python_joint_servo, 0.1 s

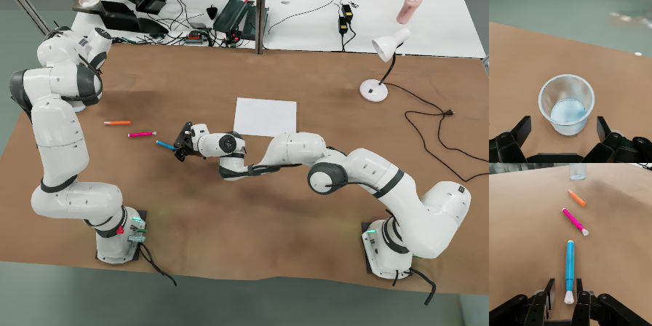R joints 52 88 37 -39 -66 167 27, 346 351 41, 25 72 -64, 95 -33 1, 32. L joints 1 41 16 -94 39 119 -122, 594 857 103, -26 65 -71, 93 38 0, 88. Camera -224 12 1169, 41 3 -91, 5 -100 -1
right.servo_j([0.902, 1.539, 0.638, -0.682, -1.148, 2.912, 0.465])
right.gripper.move(0.032)
left.servo_j([0.020, 0.713, 0.274, -1.636, 0.684, 2.073, -2.121])
left.gripper.move(0.088)

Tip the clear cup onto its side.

right.servo_j([0.805, 1.286, 0.571, -1.019, -1.242, 2.933, 0.673])
right.gripper.move(0.039)
left.servo_j([0.043, 0.742, 0.286, -1.642, 0.699, 2.121, -2.123])
left.gripper.move(0.087)
